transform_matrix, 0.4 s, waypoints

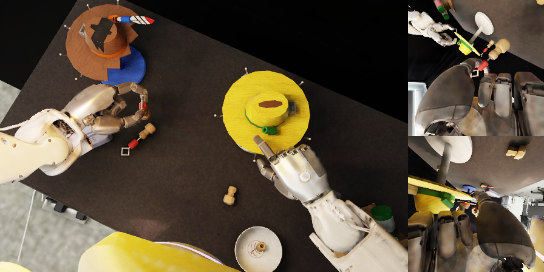R 428 -13 172, 28 61 -74, -65 -45 -62, 37, tips -45 -71 196, -43 -119 200, -22 -78 100, -2 -81 93, 16 -87 81. L 398 261 194, 37 -75 -55, 89 46 -3, 11, tips -39 85 186, -40 111 194, -20 79 100, 0 81 94, 18 85 83. Camera 246 37 955, 20 10 -98, 45 -90 0
right matrix: 0.712 -0.645 0.277 0.428 -0.649 -0.453 0.612 -0.013 -0.270 -0.615 -0.741 0.172; gripper: 0.037; thumb: -0.045 -0.071 0.196; index: -0.043 -0.119 0.200; middle: -0.022 -0.078 0.100; ring: -0.002 -0.081 0.093; little: 0.016 -0.087 0.081
left matrix: -0.276 0.887 0.369 0.398 0.475 0.460 -0.750 0.261 -0.835 -0.032 -0.549 0.194; gripper: 0.011; thumb: -0.039 0.085 0.186; index: -0.040 0.111 0.194; middle: -0.020 0.079 0.100; ring: 0.000 0.081 0.094; little: 0.018 0.085 0.083

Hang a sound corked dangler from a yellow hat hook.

right matrix: 0.711 -0.646 0.277 0.429 -0.649 -0.451 0.613 -0.014 -0.271 -0.616 -0.740 0.172; gripper: 0.036; thumb: -0.046 -0.070 0.197; middle: -0.022 -0.078 0.099
left matrix: -0.250 0.899 0.359 0.406 0.476 0.437 -0.763 0.245 -0.843 -0.019 -0.537 0.197; gripper: 0.000; index: -0.039 0.111 0.193
